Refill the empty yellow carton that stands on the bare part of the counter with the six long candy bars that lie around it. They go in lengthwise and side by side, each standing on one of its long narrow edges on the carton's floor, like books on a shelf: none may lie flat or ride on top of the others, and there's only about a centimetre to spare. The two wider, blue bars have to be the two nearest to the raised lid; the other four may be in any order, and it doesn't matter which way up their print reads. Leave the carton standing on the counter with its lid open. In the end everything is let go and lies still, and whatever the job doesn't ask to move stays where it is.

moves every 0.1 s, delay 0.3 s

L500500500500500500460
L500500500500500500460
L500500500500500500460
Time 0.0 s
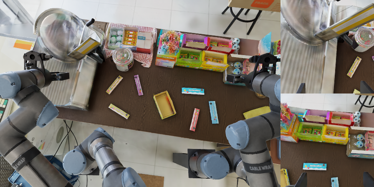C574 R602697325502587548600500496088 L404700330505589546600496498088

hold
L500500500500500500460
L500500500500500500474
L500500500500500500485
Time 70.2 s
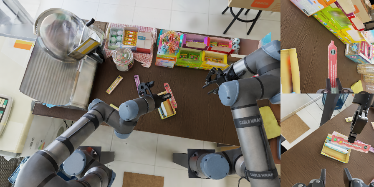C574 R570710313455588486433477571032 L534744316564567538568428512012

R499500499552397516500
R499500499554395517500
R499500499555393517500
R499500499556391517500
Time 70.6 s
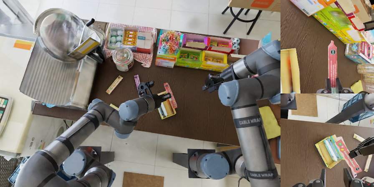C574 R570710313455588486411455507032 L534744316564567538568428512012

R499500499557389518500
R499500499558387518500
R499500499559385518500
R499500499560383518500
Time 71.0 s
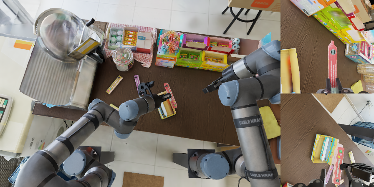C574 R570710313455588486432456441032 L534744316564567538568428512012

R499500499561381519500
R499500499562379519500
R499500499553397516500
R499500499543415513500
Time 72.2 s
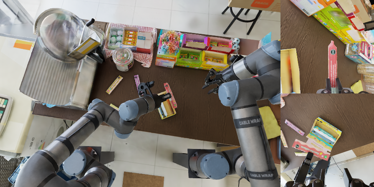C574 R569710313455588486573527437032 L534744316564567538568428513012

L511540513483497519490
L510546512481496523490
L509550509480496527490
L506552505479497530490
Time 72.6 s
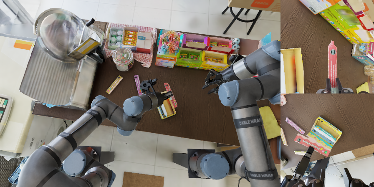C574 R569710313455588486574528439032 L535749318558574534573435519012

L504551501479498533490
L500549496480499534490
L497544492481500535490
L494538489482501534490
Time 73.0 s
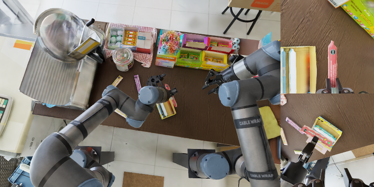C574 R569710313455588486574528439032 L537760321539589522584456531012

L492531487484502533490
L491524487486502530490
L491518487489503527490
L492512489491503522490
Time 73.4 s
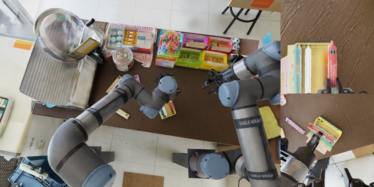C574 R569710313455588486573528438032 L537771320512599506592487536012

L493508492494502516490
L495505495496501510490
L497503497498501506490
L499502498499500503490
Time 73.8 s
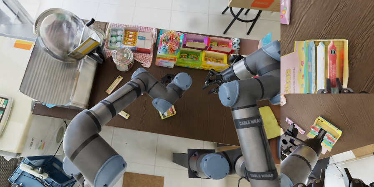C574 R569710313455588486573528438032 L535776317489599496593512534012

hold
hold
hold
hold
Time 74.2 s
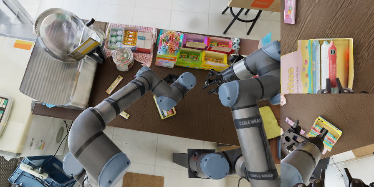C574 R569710313455588486573528438032 L534777316483598494593518533012

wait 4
L500499500
L500505500
L500511500
L500517500
L499519499
L498520499
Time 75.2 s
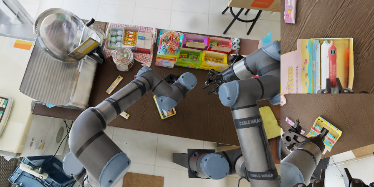C574 R569710313455588486573528438032 L534777316482598493592519533012

L497520499
L496518498
L495517498
L493515497
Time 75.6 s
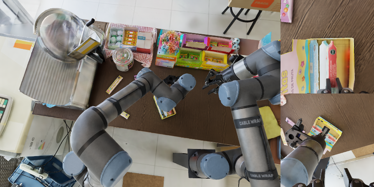C574 R569710313455588486573528438032 L534782316482598494592519533012

L490512497
L488509496
L487505496
L490502497500500500514
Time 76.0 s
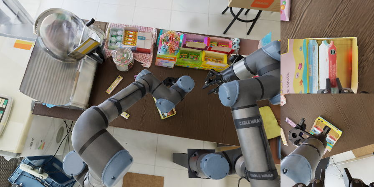C574 R569710313455588486573528438032 L533785315482598494592519533012

L493500499500500500506
L495500500500500500506
L497499500500500500506
L498499500
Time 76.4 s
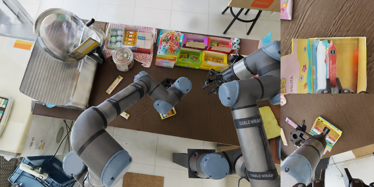C574 R569710313455588486573528438032 L531787314482598493592519533012

hold
hold
hold
hold
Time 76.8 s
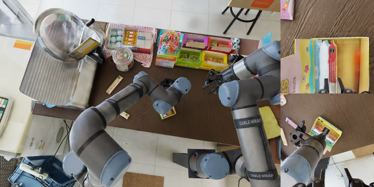C574 R569710313455588486573528438032 L530787314482598493592519533018

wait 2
L500493500
L500486500
L501465502500500500531
L502445505501500499531
L498429509501500498531
L493420513502500496531
L489415515502500495516
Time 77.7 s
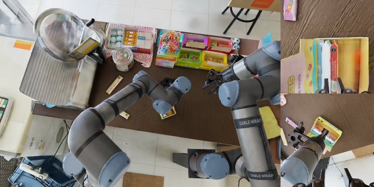C574 R569710313455588486573528438032 L530784314482598493592519533018

L486413516502500494500
L484412517502500494500
L484411517502500493500
L487432513502500495500
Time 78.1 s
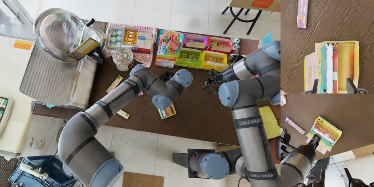C574 R569710313455588486573528438032 L528763317485599495593516533049

L491454509501500496500
L495474505
L498487502
L500493501
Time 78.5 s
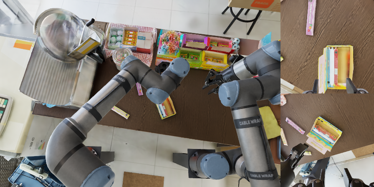C574 R569710313455588486573528438032 L525746321490599496594511534048

L500496500
L501498500
hold
hold
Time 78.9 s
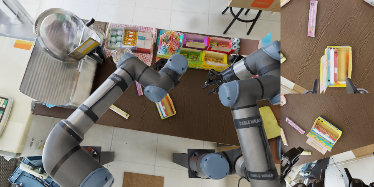C574 R569710313455588486573528438032 L524741322491600496594510534048

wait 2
L498508504
L492526513500502499500
L482552526500503498500
L468580537500505497500
L453602543501506495500
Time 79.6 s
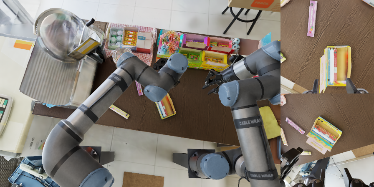C574 R569710313455588486573528438032 L524741322492600497594509533048

L459585535501505496500
L450593531501506496500
L443595525501506496500
L438596519502507496500
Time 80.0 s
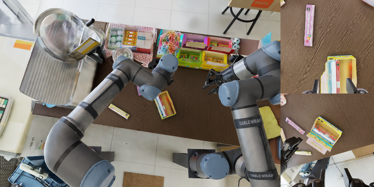C574 R569710313455588486573528438032 L518757330494600497595507530048

L439588512502506496500
L450569506502505497500
L465546501501503498500
L479528499
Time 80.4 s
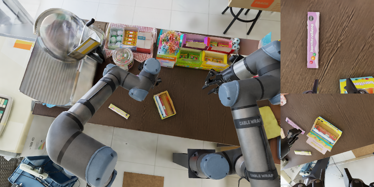C574 R569710313455588486573528438032 L505779337497600499597503525048

L488515499
L494508499
L497505499
L498503499
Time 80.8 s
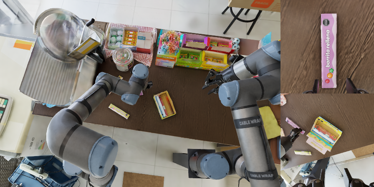C574 R569710313455588486573528438032 L496792338500600500597500522048

L499502499
hold
hold
hold
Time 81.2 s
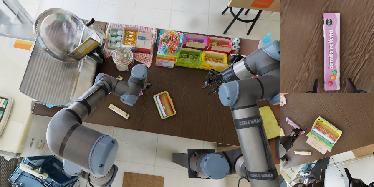C574 R569710313455588486573528438032 L494793338500600500598500522048

R498501501
R494505504503499501500
R487510508506497503500
R478517513510494505500
R469522516514492508500
R462527517518489510500
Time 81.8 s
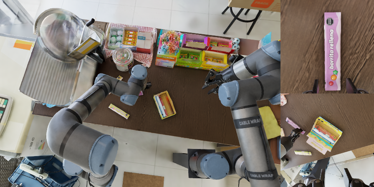C574 R569710313454588487574529439032 L494794338500600500598500522048

R456529516521488511500
R452530512523486512500
R451530507524486513500
R451528502524485514500
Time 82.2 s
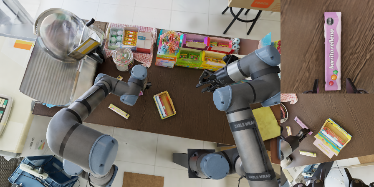C574 R562715317450586493575539447032 L494794338500600500598500522048

R454525496523485514500
R458522492522486513500
R464518488519487512500
R471514488516489510500
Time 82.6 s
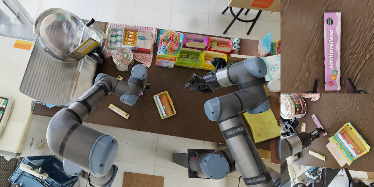C574 R551722319441581503575556465032 L494794338500600500598500522048

R479510489512492507500
R486506492508495505500
R492503495505497503500
R496502497502498502500
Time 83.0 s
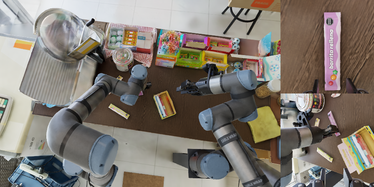C574 R542727317433574509572568483032 L494794338500600500598500522048

R498501498
hold
hold
hold
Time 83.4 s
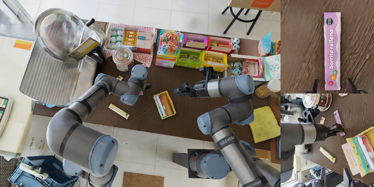C574 R539728316430571511570571489032 L494794338500600500598500522048

hold
hold
hold
L500505502
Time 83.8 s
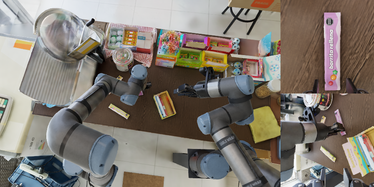C574 R539728316430571510570571489032 L494794338500600500598500522048

L500509504
L499514505
L499518506500499500500
L499515505
L499511503
L499507501499499500460
L499504500499499500460
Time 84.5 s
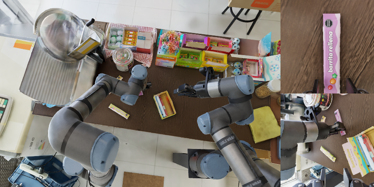C574 R539728316430571510570571489032 L495796339500600500598500522048

L499502500499500500460
hold
L500499500500500500466
L500498500500500500471
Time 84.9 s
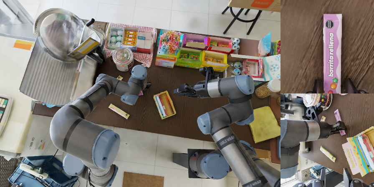C574 R539728316430571510570571489032 L494798339500600500597500523041

L500479500500500500471
L500460500500500500471
L502441498500501499490
L505427497501501497490
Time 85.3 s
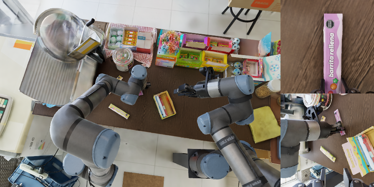C574 R539728316430571510570571489032 L494798339500600500597500523028

L513423489501504492490
L522421481501506487490
L531427472501509481490
L539433465501511476490
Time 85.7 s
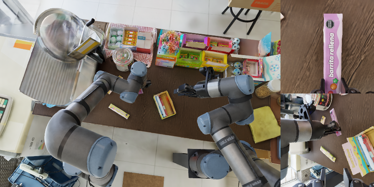C574 R539728316430571510570571489032 L495785339501600499597499523028

L543438460502513473490
L546442457502514471490
L547444455502514470490
L548445455502514470490
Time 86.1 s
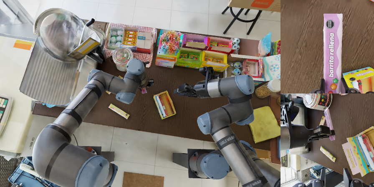C574 R539728316430571510570571489032 L502770334515599499598485517028

L548445455502514470490
L548445455502514470490
L547445455502514470490
L547444455502514470490
